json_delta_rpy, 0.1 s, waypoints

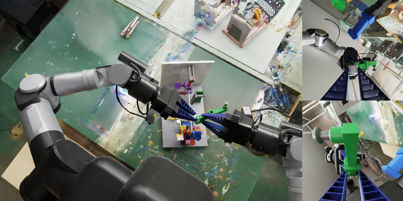R 353 -34 345, -8 96 -28, -50 -28 -82, 25. L 338 -4 346, 4 -97 -25, 80 18 -57, 21. Camera 118 25 1130, 24 15 -96, 53 -85 0

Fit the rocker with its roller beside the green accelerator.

{"right": {"position": {"x": -0.9, "y": 0.3, "z": 0.3}, "rotation": {"roll": -0.1, "pitch": 0.3, "yaw": -0.5}, "grip": 0.00}, "left": {"position": {"x": -0.6, "y": -1.6, "z": 1.1}, "rotation": {"roll": 0.2, "pitch": -0.4, "yaw": 0.6}, "grip": 0.00}}
